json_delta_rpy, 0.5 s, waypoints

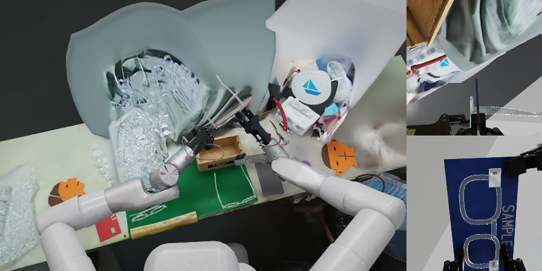R 553 -166 305, 67 62 41, -73 43 54, 46. L 524 -64 254, 73 -61 -31, 68 59 44, 3. Camera 73 -12 1133, 44 -2 -90, -6 -100 -1

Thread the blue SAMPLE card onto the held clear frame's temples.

{"right": {"position": {"x": 0.3, "y": -0.2, "z": -0.1}, "rotation": {"roll": 0.0, "pitch": 0.0, "yaw": -0.1}, "grip": 0.01}, "left": {"position": {"x": -2.9, "y": -2.1, "z": -2.4}, "rotation": {"roll": 0.0, "pitch": 0.3, "yaw": -0.1}, "grip": 0.20}}
